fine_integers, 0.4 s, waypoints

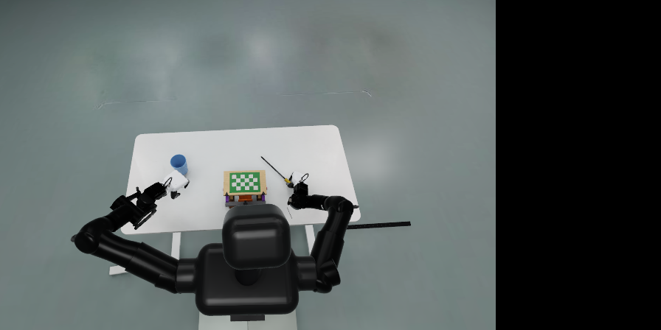R 495 -219 8, 37 58 -72, 83 -55 -1, 15, tips -45 125 183, -48 164 202, -49 123 148, -68 130 138, -88 137 128. L 382 292 169, -10 -14 -99, 83 -56 0, 31, tips 36 110 189, 39 177 200, 43 125 148, 65 130 140, 85 134 133. Camera -90 -7 1309, 47 0 -88, -1 -100 0
49550,-21914,834,-23126,-12387,-9148,1527,-4455,12483,18252,-4811,16407,20186,-4920,12341,14850,-6826,13004,13769,-8751,13677,12780,38173,29191,16869,27009,14241,-2330,3050,3596,10997,18918,3887,17717,20046,4329,12496,14767,6459,13017,14046,8542,13421,13296

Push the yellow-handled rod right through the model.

49208,-23987,3610,-23225,-12402,-9194,562,-4456,12469,18258,-4810,16413,20187,-4920,12341,14850,-6826,13004,13769,-8750,13677,12780,38807,23548,17931,27016,14221,-2351,1695,3615,11309,18901,3913,17065,19993,4327,12496,14763,6459,13018,14046,8542,13421,13296
